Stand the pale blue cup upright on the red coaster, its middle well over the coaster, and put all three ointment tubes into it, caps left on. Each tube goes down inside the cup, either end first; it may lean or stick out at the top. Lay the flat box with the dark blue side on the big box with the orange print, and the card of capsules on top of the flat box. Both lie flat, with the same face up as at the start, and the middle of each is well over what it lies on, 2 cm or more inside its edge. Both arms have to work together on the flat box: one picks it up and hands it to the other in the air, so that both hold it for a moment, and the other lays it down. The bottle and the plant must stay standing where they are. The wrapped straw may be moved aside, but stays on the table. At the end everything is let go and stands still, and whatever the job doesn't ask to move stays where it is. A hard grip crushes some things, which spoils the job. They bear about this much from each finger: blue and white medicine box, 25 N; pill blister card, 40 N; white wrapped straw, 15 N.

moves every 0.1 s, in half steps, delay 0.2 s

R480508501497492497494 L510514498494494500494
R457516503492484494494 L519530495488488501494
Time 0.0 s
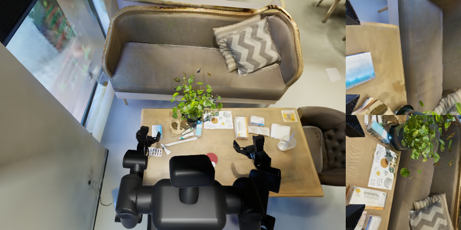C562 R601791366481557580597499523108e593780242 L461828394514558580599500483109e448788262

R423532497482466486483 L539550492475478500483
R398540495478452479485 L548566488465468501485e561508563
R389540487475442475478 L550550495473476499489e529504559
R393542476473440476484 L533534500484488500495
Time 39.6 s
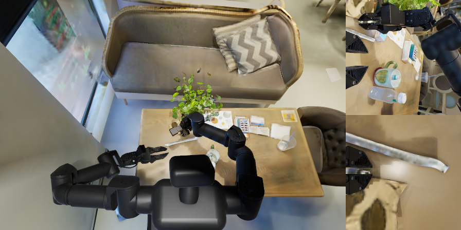C562 R514850396488599504449490585012e578752335 L490804347588537530532500405024e385727283

R501506496500500500489
R500506494
R500506494
R501504496
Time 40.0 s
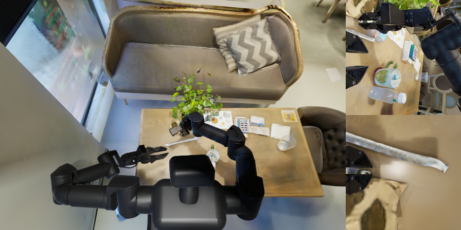C562 R514851396488599504449490585012e578752335 L490804347588537530532500405024e385727283

R501504496
R501504496
R501504496
R501504496
R501504496
R501504496
R501482496
R501460496
R487436489499502502490
R473418482500502506490
R481394459495508528490
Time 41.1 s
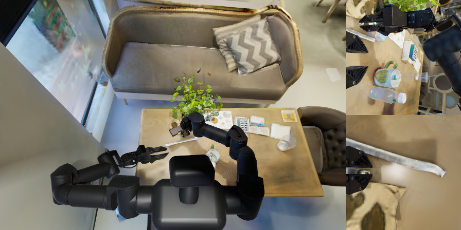C562 R515847393488599502449492586012e582751334 L490804347588537530532500405024e385727283

R502378444491514546490
R550382446487522555490
R572392441484522560490
R600408446485524562490e652502367
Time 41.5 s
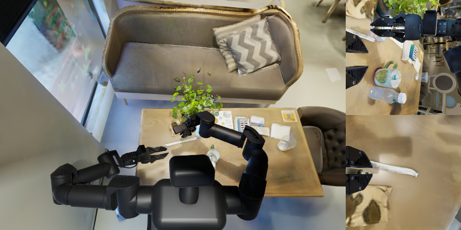C562 R513827383466594497458488590012e600748329 L490804347588537530532500405024e385727283

R606418446485524562490e629492356
R615434442481526563490
R622442442481526563490
R626458435482526558490
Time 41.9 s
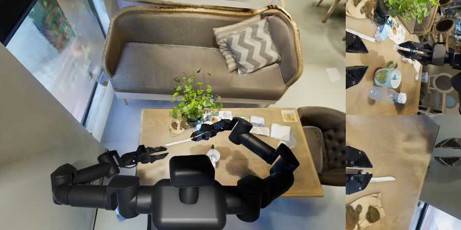C562 R530808370427568495479485597012e628747305 L490804347588537530532500405024e385727283

R626468429481524556490
R611494424483520546490
R596516424485516537490
R555546447490510525490
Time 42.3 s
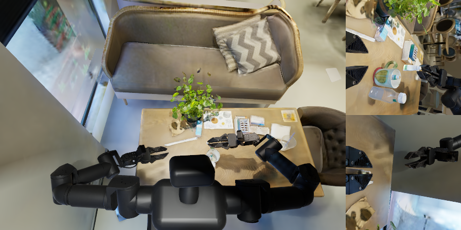C562 R553797357405530503501493600012e640741285 L490804347588537530532500405024e385727283

R524572473493506512490e471570483
R502582493498502507490e457586492
R503590503
R500578508
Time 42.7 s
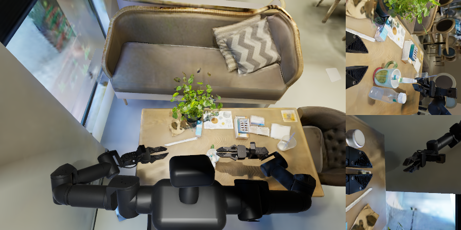C562 R563807348401515507507500600012e637748279 L490804347588537530532500405024e385727283

R499558511
R501536510
R498524509
R500510508502502500514
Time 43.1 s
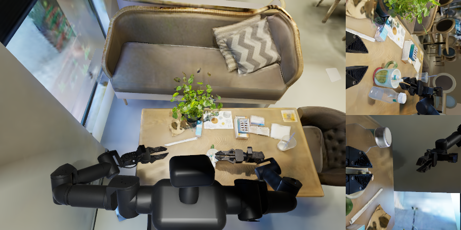C562 R564822347401514507508501600012e628761280 L490804347588537530532500405024e385727283

R498500509502500500513
R500496508502500500511
R500496506502500500505
R500496506
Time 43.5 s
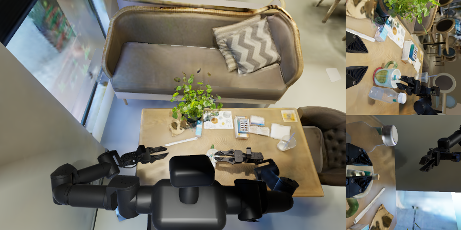C562 R563824348401514508508501600021e626764281 L490804347588537530532500405024e385727283

R500496506
R499496504
hold
hold
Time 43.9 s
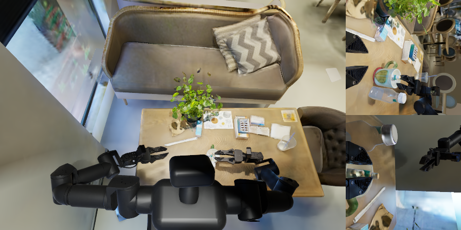C562 R563824348401514508508500600023e626764281 L490804347588537530532500405024e385727283

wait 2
R520486499
R541474498
R571450494
R586432490
R576442491
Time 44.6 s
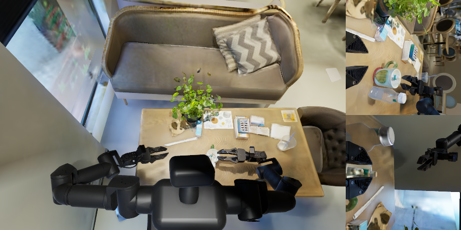C562 R569819348401514508508500600023e629761281 L490804347588537530532500405024e385727283

R551460491
R523482492
R507496496
R499502496
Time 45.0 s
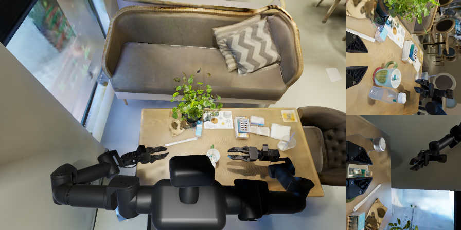C562 R582809347401514508508499600023e635752279 L490804347588537530532500405024e385727283

R499502496
R499502496
R499502496
hold
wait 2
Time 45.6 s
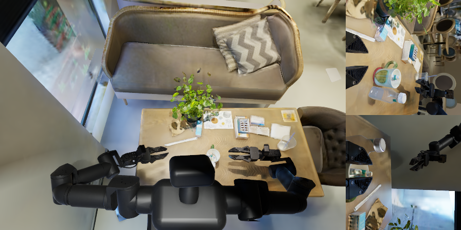C562 R582809347401514508508500600023e636751278 L490804347588537530532500405024e385727283

hold
hold
hold
hold
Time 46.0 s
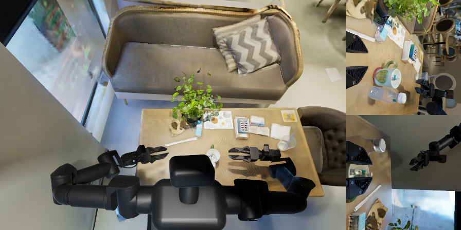C562 R582809347401514508508500600023e636751278 L490804347588537530532500405024e385727283

hold
hold
hold
hold
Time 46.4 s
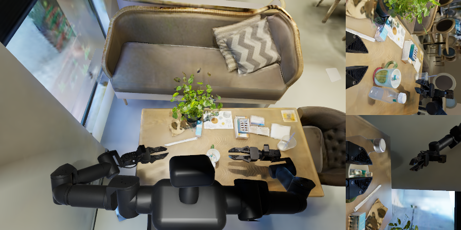C562 R582809347401514508508500600023e636751278 L490804347588537530532500405024e385727283

hold
hold
hold
hold
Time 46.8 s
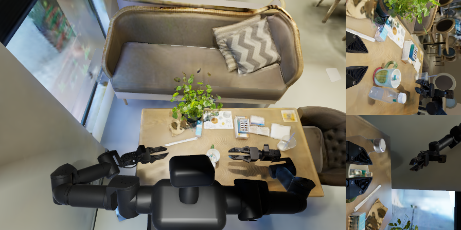C562 R582809347401514508508500600023e636751278 L490804347588537530532500405024e385727283

done
